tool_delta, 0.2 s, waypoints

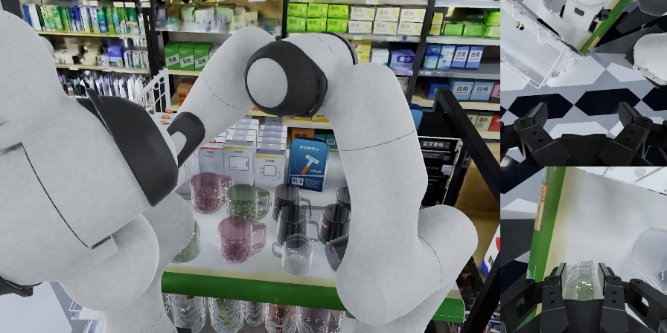R -249 780 788, -1 100 -2, -14 2 99, 38. L -427 432 697, 0 100 0, 55 0 -83, 85. Camera 838, 0 58 82, 100 0 0

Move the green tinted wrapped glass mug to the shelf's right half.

R500503501497499501462 L500500500
